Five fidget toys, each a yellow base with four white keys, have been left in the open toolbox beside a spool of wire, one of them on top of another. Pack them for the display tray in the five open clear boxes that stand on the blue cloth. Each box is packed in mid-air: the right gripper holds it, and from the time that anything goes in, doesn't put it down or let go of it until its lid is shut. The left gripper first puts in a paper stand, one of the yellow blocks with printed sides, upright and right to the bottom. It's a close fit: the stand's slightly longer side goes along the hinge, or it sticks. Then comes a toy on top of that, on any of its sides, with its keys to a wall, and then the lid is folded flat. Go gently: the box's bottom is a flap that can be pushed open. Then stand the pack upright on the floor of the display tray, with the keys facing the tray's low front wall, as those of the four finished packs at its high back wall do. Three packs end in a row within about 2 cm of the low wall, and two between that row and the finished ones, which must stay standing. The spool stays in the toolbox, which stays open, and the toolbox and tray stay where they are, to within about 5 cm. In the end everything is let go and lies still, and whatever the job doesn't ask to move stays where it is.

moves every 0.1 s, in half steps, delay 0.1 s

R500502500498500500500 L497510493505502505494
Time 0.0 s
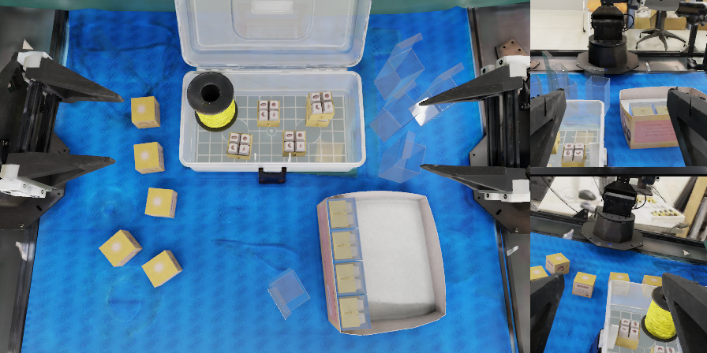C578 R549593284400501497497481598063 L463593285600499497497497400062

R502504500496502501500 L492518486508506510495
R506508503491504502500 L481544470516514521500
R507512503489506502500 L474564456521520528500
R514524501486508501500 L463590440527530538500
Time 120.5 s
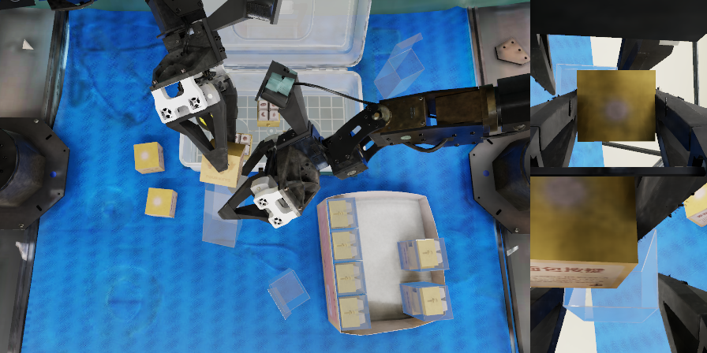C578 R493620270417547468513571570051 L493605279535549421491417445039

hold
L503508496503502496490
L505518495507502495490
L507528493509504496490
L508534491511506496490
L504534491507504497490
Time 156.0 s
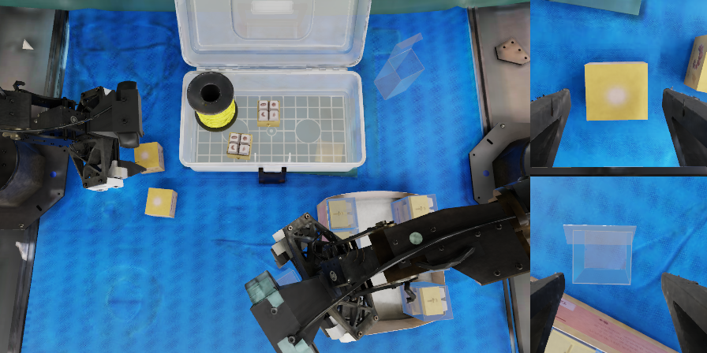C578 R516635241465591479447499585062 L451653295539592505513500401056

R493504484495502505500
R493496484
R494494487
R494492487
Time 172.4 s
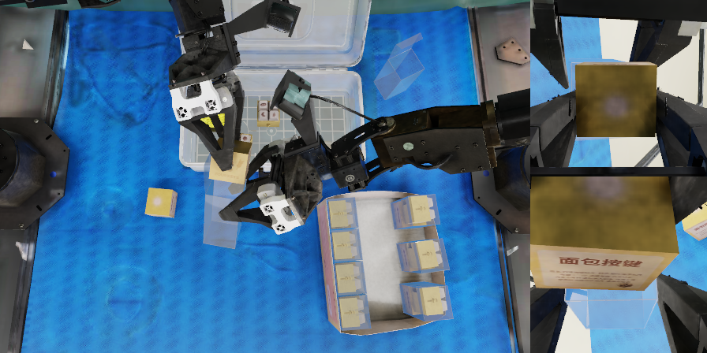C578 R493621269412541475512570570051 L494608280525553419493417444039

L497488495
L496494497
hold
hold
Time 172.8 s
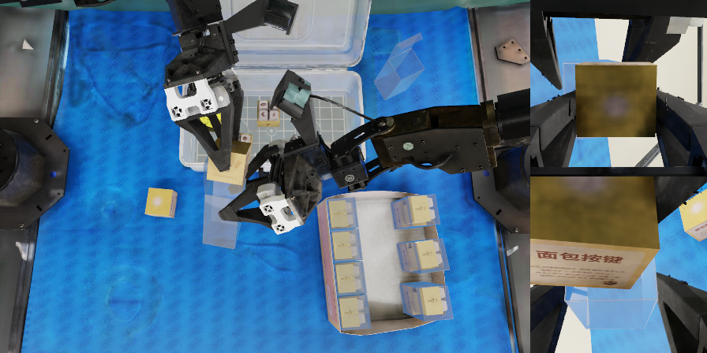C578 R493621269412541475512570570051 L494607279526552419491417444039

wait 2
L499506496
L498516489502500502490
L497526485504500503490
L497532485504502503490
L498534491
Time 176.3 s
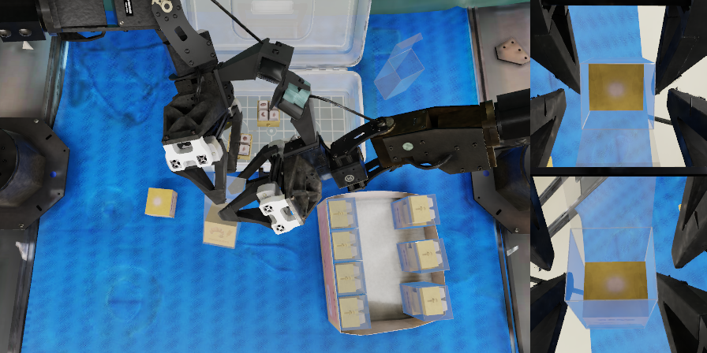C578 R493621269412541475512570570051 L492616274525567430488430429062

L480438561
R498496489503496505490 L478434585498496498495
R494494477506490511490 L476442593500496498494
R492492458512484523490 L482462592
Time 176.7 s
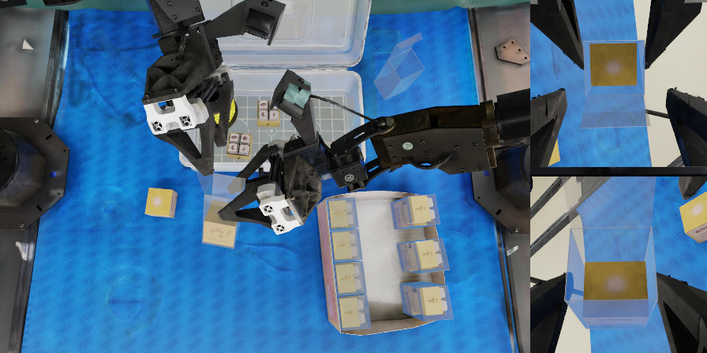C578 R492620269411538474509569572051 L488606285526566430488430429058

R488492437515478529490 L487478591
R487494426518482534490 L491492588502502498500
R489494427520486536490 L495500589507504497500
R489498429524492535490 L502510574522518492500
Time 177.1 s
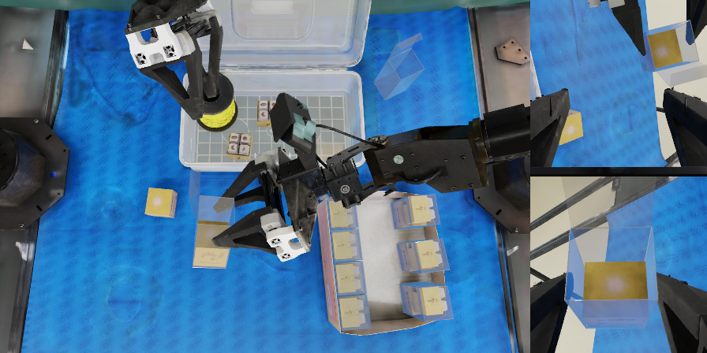C578 R489616260408525469488559580051 L487602298527567431486432428057

R491498431526496535490 L507520560539530487500
R489494431530504536490 L518540544550546485500
R487492430531508539490 L528554534551554487500
R486488432534514537490 L538570526550560493500
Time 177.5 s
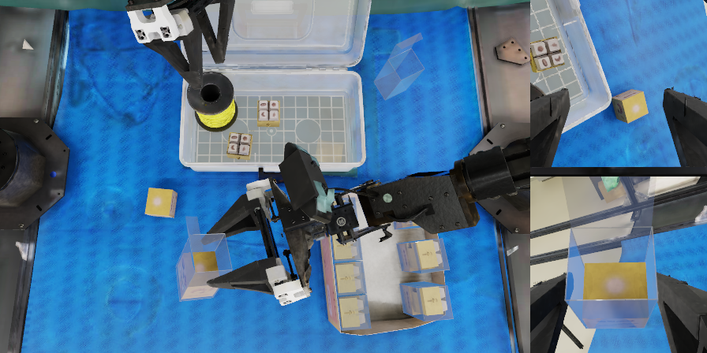C578 R487614247405506471475534591051 L489607309519582446460456419057

R486488434534518535490 L542580524549564497500
R487488439533522531490 L545586523547566501500
R489490441533524529490 L547590519544568504500
R494494458521518518490 L546588517542568506500
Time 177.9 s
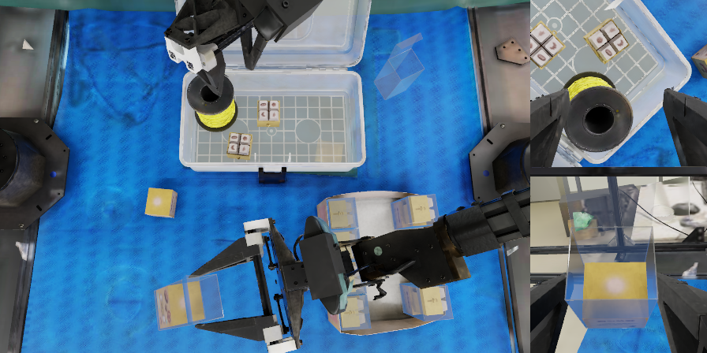C578 R485612237402493481481509598051 L495619312504594465432477431057

R497496475510512510490 L544588516539570507500
R498498491503506505490 L540580516539570509500
R499500496 L536574515539570511500
R501504496 L526560511536570513500
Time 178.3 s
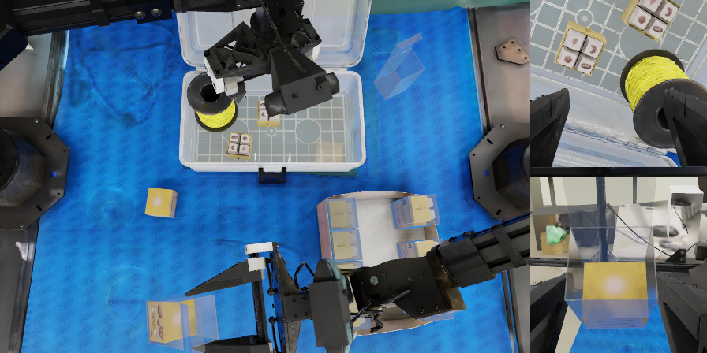C578 R484611234401488488488501599051 L503635314489599493406487468057

R501504494 L520552510536568515500
R501502494 L513544509526550511500
R501502494 L507542507519534508500
R501502494 L498532510511516506500
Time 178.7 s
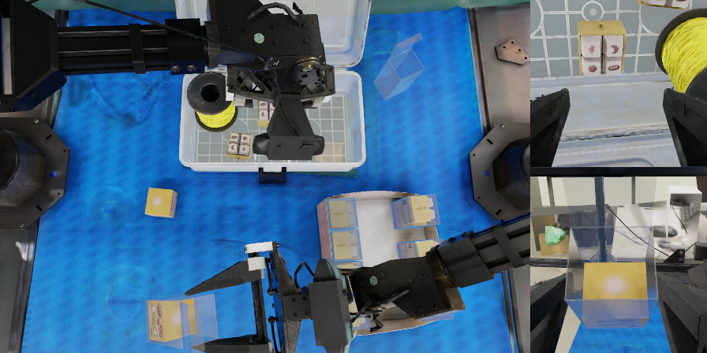C578 R484611234401488488488501599051 L507642313485598514401485499057

R501502494 L494526511505506505500
R501502494 L493518507
R501502494 L493512505
R501500494 L493510505
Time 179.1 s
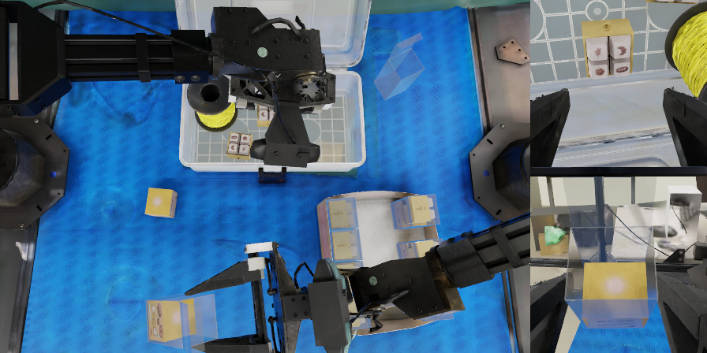C578 R484611234401488488488501599051 L507644314485598516401485501057

R501500496 L491510504
L491510504
L491510504
L493508505
L493508507
L493508507
L493510505
L493508505
L489512506
L487516506501500506500
L485532505500498508500
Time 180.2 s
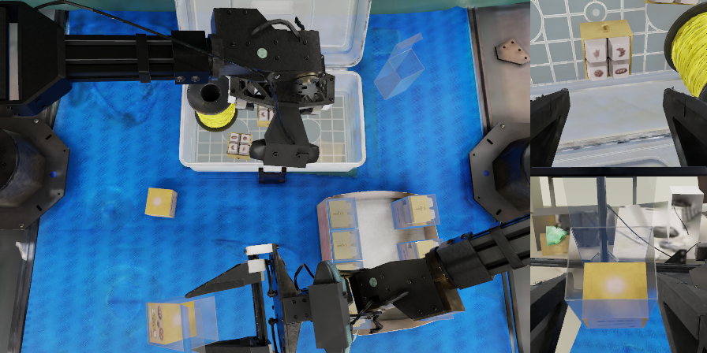C578 R484611233401488488487501599051 L507645314484597516401484501057

L484542507502498509500
L484562507503498507500
L488570508
L489572506
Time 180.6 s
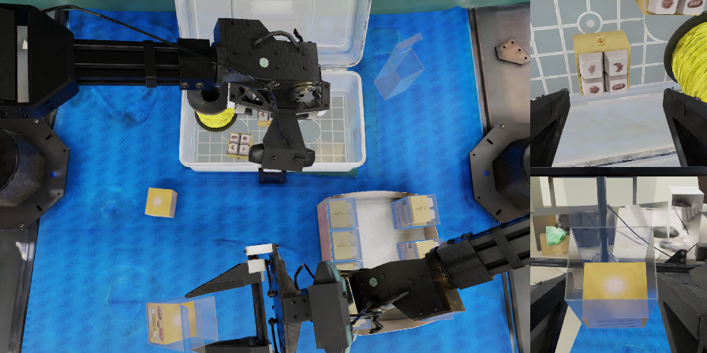C578 R484611233402488488487501599051 L506652314483597516402482501057

L489568504
L489558506
L491550504
L491536504
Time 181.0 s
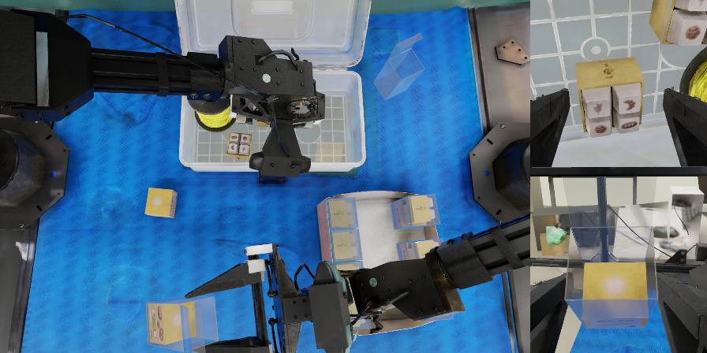C578 R484611233402488488487501599051 L506662314483597516402482501057

L489526504
L489516504501500504492
L489512504501500504492
L491510504501498504484
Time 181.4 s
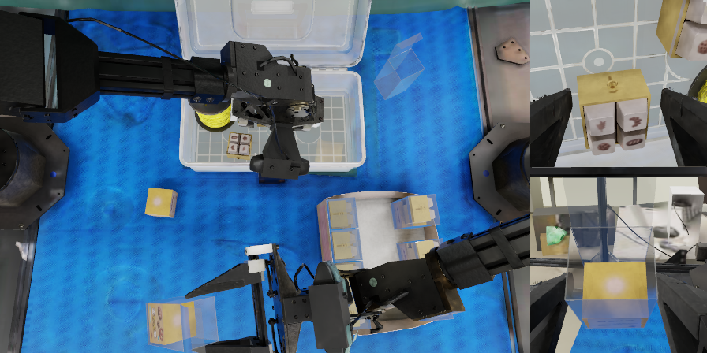C578 R484611233402488488487501599051 L506664314483597516402482501050

L489510504501498504484
L489510504501500504484
L491508506501500504484
L491508504501498504492
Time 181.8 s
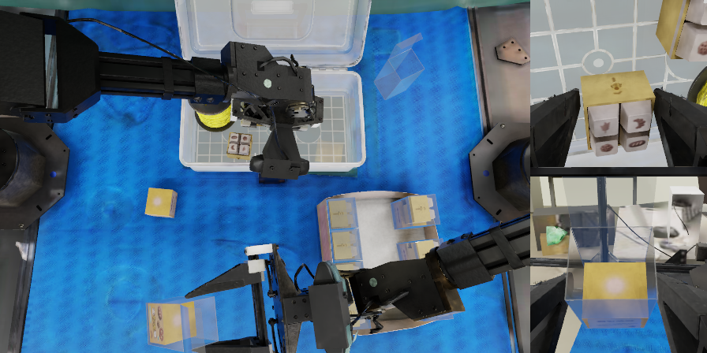C578 R484611233402488488487501599051 L506664314482597516402482501043

L491508504501498504492
L491508506501498504492
L491508504
L493504505
L495498505502500502490
L499474506502500500490
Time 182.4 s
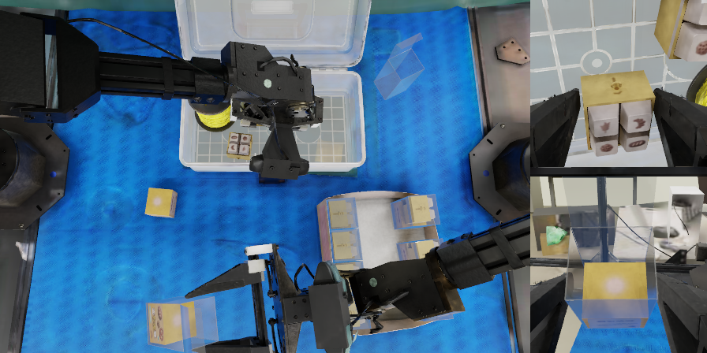C578 R484611233402488488487501599051 L505664314482597516402481501043

L503452507
L503418507503498496490
L503390507503500494490
L491374506503494493490
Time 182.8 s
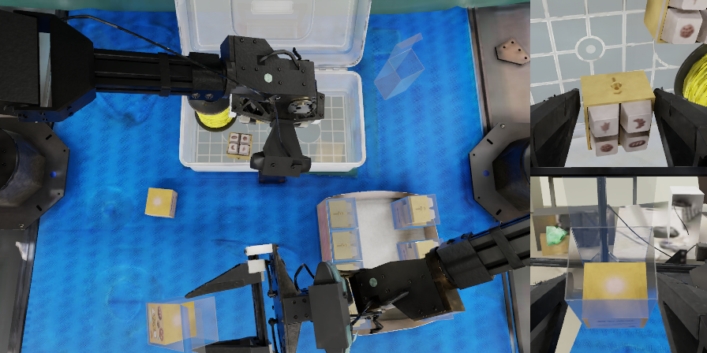C578 R484611233402488488487501599051 L505655314481597516402481500043

L481368505504490491490
L474372497506470481490
L471378490509454475490
L470388476508442467490
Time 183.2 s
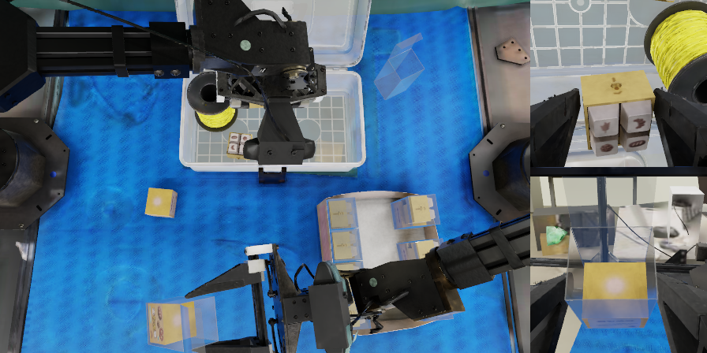C578 R484611233402488488487501599051 L503637314486598517401488488043

L471394460507436463490
L479398431504436458490
L486400414501438453490
L491406395492442454490
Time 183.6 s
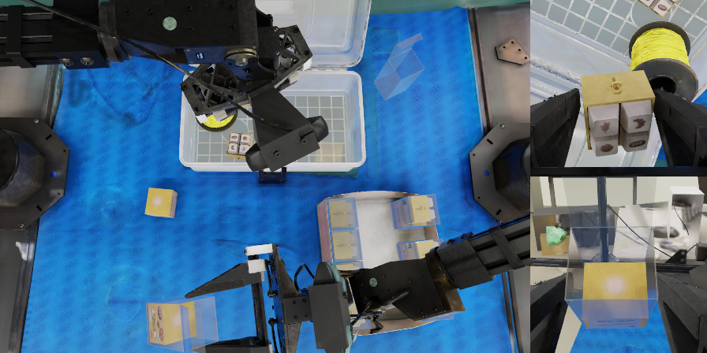C578 R484611233402488488487501599051 L499616303506598518417515445043

L497412387489446453490
L499424378482448458490
L500432372479450461490
L505446369474454467490
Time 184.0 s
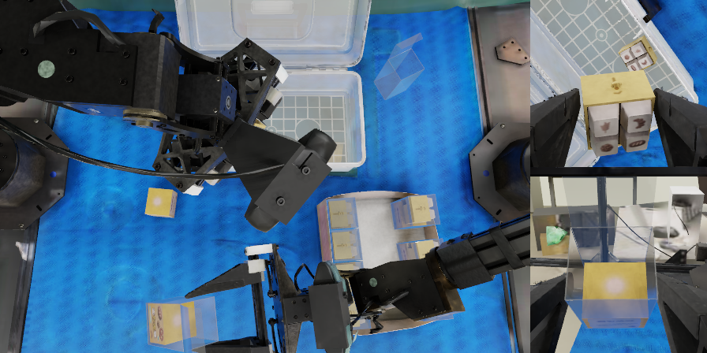C578 R484611233402488488487501599051 L499603284525596514443526422043

L509452367469454470490
L515458366464452473490
L517466365462450476490
L519484367461450482490
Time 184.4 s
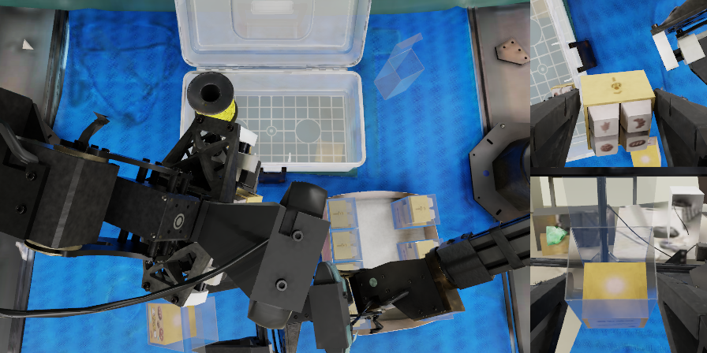C578 R484611233402488488487501599051 L499594256540592502479512403043

L522504374461450489490
L517518401471460494490
L510522427480470496490
L502520460492484499490
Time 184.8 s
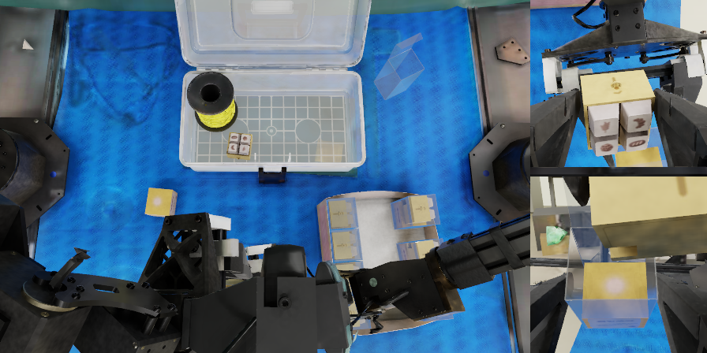C578 R484611233402488488487501599051 L500596237544590494505491401043

L497516481498494498490
L498516498
L497516504
L501508506
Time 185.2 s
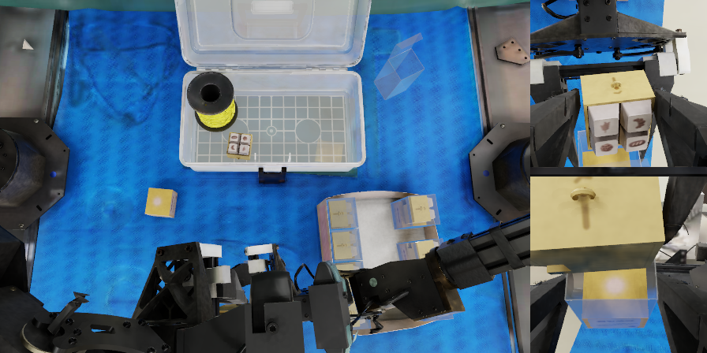C578 R484611233402488488487501599051 L499598233544589494507489401043

L501504506
L503500507
L503500507
L503500507
L503500507
L503498507
L501500506
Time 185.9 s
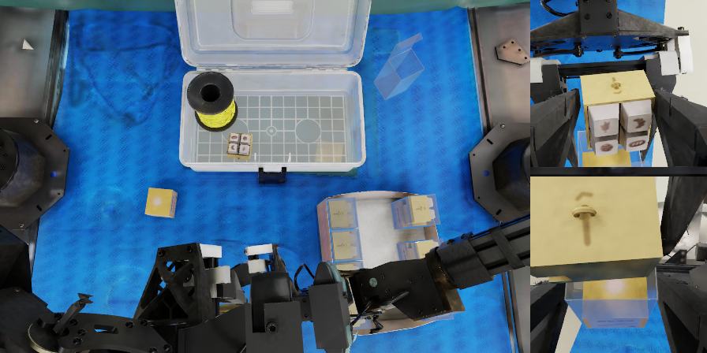C578 R484611233402488488487501599051 L499599233544590494507490401043

L501498506
L501498504
L501496504
L501496504
L501498504
L501498504
L501496504
L500498502
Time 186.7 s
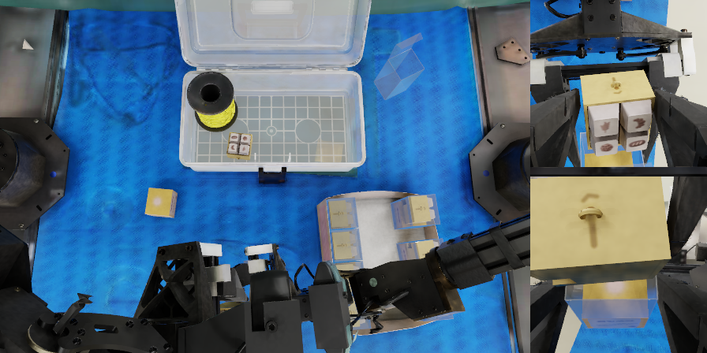C578 R484611233402488488487501599051 L499599234545589495508490401043

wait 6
L496504501498502502490
L494506501496504501490
L491510502493506503490
L491510504493510503490
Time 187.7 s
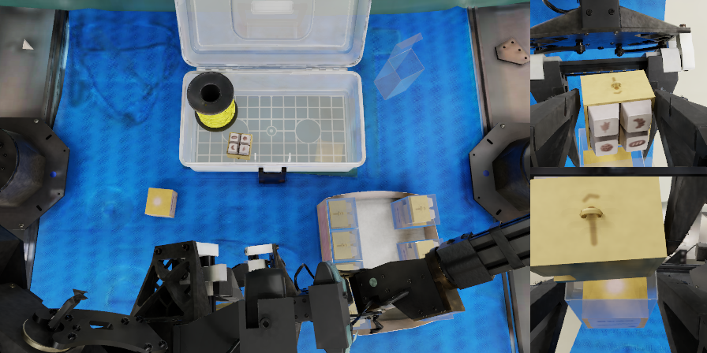C578 R484611233402488488487501599051 L498599233544589492506488401043

L489512506493506503490
L487516506495504503490
L487520506
L489522504
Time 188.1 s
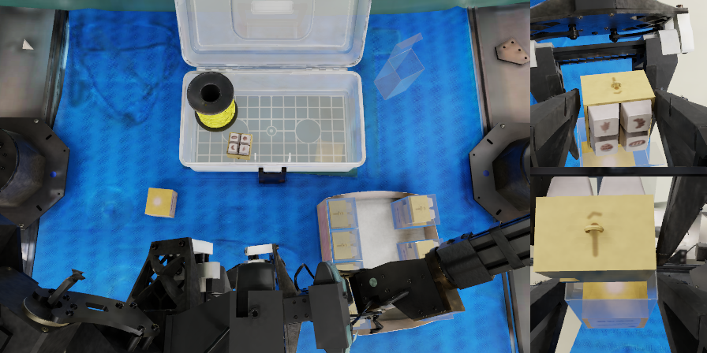C578 R484612233401488488487501599051 L495601233543590488503485401043

L493526505502500498490
L495532503503500496490
R502494498 L489534502503500493490
R503490496 L482534499506502491490
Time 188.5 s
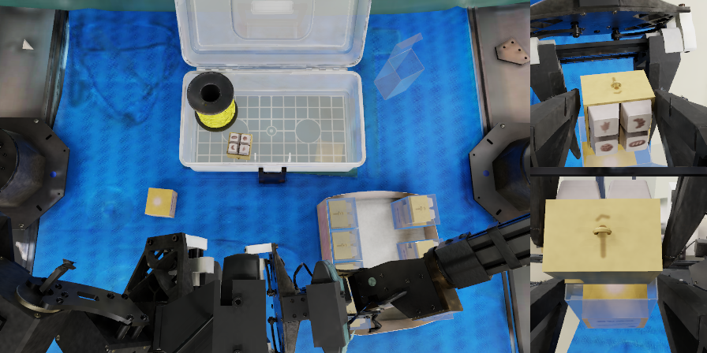C578 R484613233401489488488501599051 L495602234548587487503483401043

R503490496 L480530496507502493490
R503488496 L487528493507502497490
R500488498 L493526497
R500488500 L498526500505502505490
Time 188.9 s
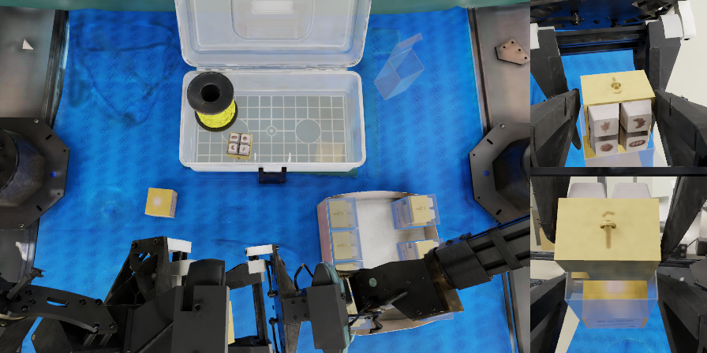C578 R484613233401490487487500599051 L492604233553584488501485401043

R499488504 L502524502505500505490
R499488504 L503524505503500505490
R499490504 L503524505503500505490
R499490504 L501522504503500505490
R499488504 L501524504505500507490
